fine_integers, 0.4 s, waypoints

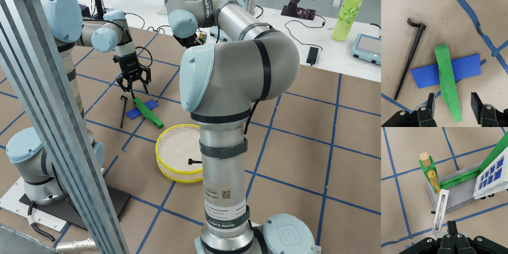R 573 92 254, 32 -11 -94, -30 -96 1, 0. L 459 274 83, -14 -29 -95, 76 -64 8, 53. Camera -367 -279 928, 63 26 -73, 37 -93 0
57317,9152,25396,30054,-4528,5205,46,45869,27376,8331,26498,12068,-3678,5301

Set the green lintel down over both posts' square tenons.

57325,9214,25449,30063,-4529,5184,17,45557,27493,2170,25528,14910,-4023,5254
